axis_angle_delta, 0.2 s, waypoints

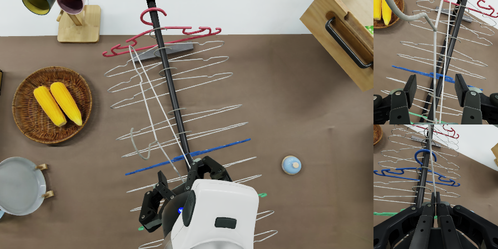R 345 -51 369, 75 3 -66, 28 -92 28, 4. L 458 22 450, 48 19 -86, 49 -87 9, 54. Camera 467 2 874, 16 0 -99, -2 -100 0

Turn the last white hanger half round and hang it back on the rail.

right position: -0.1 0.0 0.0; rotation: -0.31 -0.95 -0.03 0.3; gripper: 0.0
left position: 0.0 0.0 0.0; rotation: -0.50 0.25 -0.83 0.2; gripper: 5.2
